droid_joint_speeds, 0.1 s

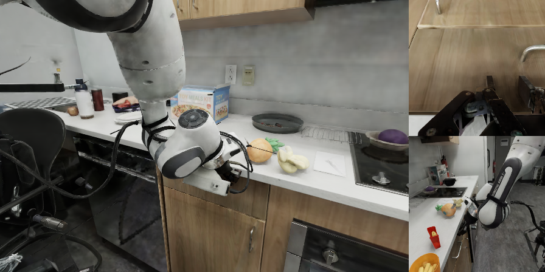R joints -15 38 23 -126 14 197 -33, 668 75 135, 56 17 -81, -29 96 -1, 36. Camera 173 -346 551, 64 68 -36, 73 -69 -1

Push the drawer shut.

[-0.01, 0.01, 0.01, 0.01, 0.00, 0.00, -0.01, 0.60]
